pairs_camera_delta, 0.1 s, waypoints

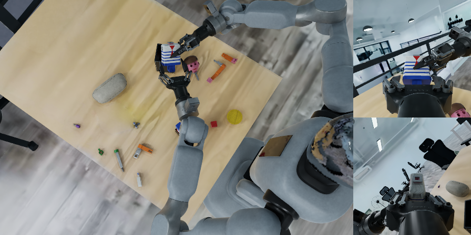R -22 -242 1172, -81 58 -7, -34 -37 86, 34. L -22 -222 1178, -27 -90 33, 93 -17 31, 86. Camera 1356, -1 -22 -97

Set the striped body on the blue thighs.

R: position x=+0 y=+1 z=+0 rotation rx=+0.0 ry=+0.0 rz=-0.1 grip=-34 | L: position x=+0 y=+1 z=+3 rotation rx=-0.5 ry=+0.3 rz=+1.0 grip=+6
